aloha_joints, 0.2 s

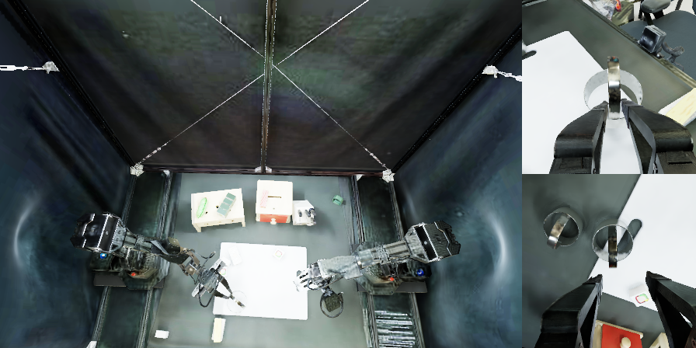R joints 12 -10 29 0 70 -103, -61 -177 139, 0 1 -100, -44 90 1, 42. L joints -2 -7 62 50 -40 -27, -119 115 104, -53 -74 -42, -81 58 0, 11. Camera -210 16 1240, 46 -1 -89, 2 -100 2
[-0.036, -0.120, 1.090, 0.880, -0.704, -0.473, 0.18, 0.217, -0.172, 0.499, -0.002, 1.217, -1.800, 0.68]

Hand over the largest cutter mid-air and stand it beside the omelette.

[-0.020, -0.040, 1.163, 0.807, -0.800, -0.345, 0.00, 0.200, -0.172, 0.523, 0.001, 1.207, -1.784, 0.68]
